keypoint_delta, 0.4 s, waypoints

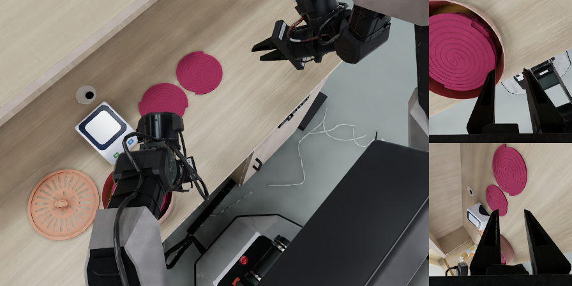R 105 714 450, -71 67 23, 63 75 -21, 27. L -92 756 169, -4 99 14, 96 0 27, 30. Camera 856, 0 95 31, 100 0 0

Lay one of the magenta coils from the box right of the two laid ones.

R500500500503504499497497501 L502543500495501499504501501
